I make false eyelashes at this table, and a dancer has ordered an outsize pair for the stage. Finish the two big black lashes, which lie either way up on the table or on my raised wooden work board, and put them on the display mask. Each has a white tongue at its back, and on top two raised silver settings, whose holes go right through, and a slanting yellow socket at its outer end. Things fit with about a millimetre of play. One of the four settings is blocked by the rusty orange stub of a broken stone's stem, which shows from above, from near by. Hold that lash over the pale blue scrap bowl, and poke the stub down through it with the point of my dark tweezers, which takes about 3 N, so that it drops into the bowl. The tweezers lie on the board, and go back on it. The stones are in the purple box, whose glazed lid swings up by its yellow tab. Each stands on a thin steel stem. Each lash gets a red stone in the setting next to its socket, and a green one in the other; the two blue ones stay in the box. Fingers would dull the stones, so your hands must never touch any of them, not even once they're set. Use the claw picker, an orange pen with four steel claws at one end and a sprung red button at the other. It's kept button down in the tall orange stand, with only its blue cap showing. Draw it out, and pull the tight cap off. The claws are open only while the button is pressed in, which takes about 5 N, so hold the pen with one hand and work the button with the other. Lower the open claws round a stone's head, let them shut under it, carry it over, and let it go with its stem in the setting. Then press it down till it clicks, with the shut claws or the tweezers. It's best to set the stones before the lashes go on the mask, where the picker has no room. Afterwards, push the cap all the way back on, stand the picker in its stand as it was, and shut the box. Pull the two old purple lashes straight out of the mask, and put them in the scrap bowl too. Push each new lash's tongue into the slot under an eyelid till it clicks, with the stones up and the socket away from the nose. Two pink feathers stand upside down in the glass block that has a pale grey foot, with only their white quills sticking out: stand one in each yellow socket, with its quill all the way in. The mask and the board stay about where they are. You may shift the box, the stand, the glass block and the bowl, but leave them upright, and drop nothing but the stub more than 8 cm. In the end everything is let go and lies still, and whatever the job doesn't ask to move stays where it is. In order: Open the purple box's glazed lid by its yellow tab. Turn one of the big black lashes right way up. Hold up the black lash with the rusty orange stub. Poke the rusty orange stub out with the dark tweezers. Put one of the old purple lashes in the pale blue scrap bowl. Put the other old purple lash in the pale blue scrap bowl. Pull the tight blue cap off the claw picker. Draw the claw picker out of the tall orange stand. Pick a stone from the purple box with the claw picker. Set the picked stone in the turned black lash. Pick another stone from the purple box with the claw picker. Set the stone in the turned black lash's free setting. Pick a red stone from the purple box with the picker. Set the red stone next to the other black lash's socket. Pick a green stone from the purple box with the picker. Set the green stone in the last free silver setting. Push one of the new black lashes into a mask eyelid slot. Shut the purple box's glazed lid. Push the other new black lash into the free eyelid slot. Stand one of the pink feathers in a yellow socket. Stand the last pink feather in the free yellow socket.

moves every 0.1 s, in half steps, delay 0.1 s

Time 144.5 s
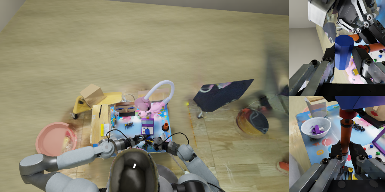C562 R493796324415539536537495593014e603751220 L500776323583543535461590482028e358717267

R503516497
R503514497
R503514497 L501496502
R505514496 L501496502
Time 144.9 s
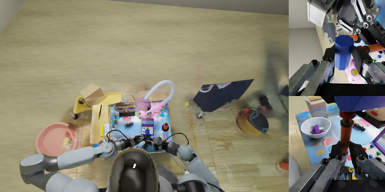C562 R493796324415538536537495593014e603751220 L500777323583543535461590482028e358718267

R505514496
R505514496
R505514496
R505514496
R501510497
R501508497
R501506497
R501506497
R501506497
R501506497
R501506497
R501506497
R502506499
R502506499
R501506497
R500492500 L500486500
R500478500 L499474503
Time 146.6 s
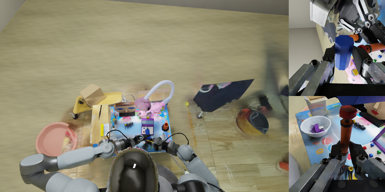C562 R493797324415539536537495593014e603751220 L500776323583542535461591482028e358717267

R490480489 L488480489
R481482481 L482494477
R478488478 L482502472
R480488483 L487504475
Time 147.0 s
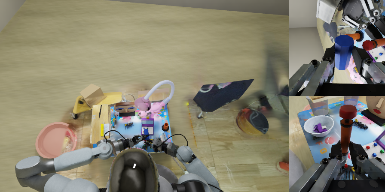C562 R492796321416541535537496593014e603750218 L497773321583542536462591483028e356715264

R484488490 L491504480
R491492497 L496508487
R494496500 L499512492
R497498503 L499514496
